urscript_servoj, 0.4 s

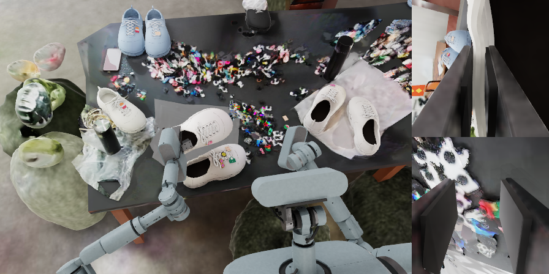R joints -34 106 -117 98 -20 -85 -43, 601 -200 45, 51 7 -86, -80 41 -44, 30. L joints -156 -69 155 -118 30 71 11, 623 193 235, 91 -16 -39, -42 -21 -88, 6. Camera 4 190 1244, 50 -8 -86, -16 -99 0
servoj([-0.6005, 1.8507, -2.0470, 1.7159, -0.3435, -1.4750, -0.7421]) # right
rq_move(168) # right
servoj([-2.7305, -1.1973, 2.6998, -2.0513, 0.5189, 1.2456, 0.1840]) # left
rq_move(237) # left

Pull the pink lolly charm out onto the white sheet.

servoj([-0.7767, 1.8989, -2.3059, 1.7517, -0.5904, -1.0735, -0.9399]) # right
rq_move(167) # right
rq_move(255) # left
